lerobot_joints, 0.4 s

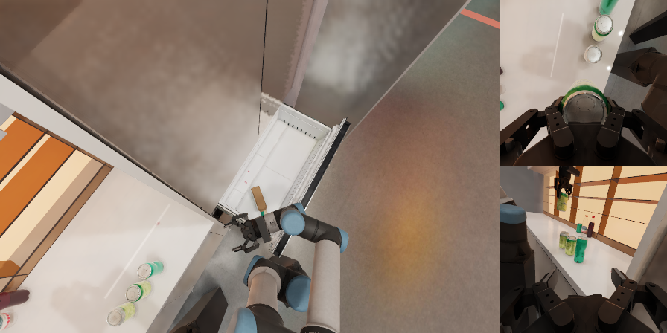R joints -230 -104 142 -55 -43 180, 288 -105 449, 14 97 -19, 97 -10 21, 85. L joints -152 -119 113 -85 -90 71, 192 503 585, -1 0 -100, -68 -73 1, 62. Camera 233 -170 1432, 27 -13 -95, -46 -89 0
{"right_j1.pos": -230.5, "right_j2.pos": -103.5, "right_j3.pos": 142.4, "right_j4.pos": -55.5, "right_j5.pos": -43.1, "right_j6.pos": 180.3, "right_grip.pos": 100, "left_j1.pos": -152.4, "left_j2.pos": -118.5, "left_j3.pos": 113.4, "left_j4.pos": -84.7, "left_j5.pos": -89.9, "left_j6.pos": 70.8, "left_grip.pos": 73}

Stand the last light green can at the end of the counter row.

{"right_j1.pos": -230.5, "right_j2.pos": -103.5, "right_j3.pos": 142.4, "right_j4.pos": -55.5, "right_j5.pos": -43.1, "right_j6.pos": 180.3, "right_grip.pos": 99, "left_j1.pos": -152.5, "left_j2.pos": -111.9, "left_j3.pos": 135.5, "left_j4.pos": -113.2, "left_j5.pos": -89.9, "left_j6.pos": 70.7, "left_grip.pos": 56}
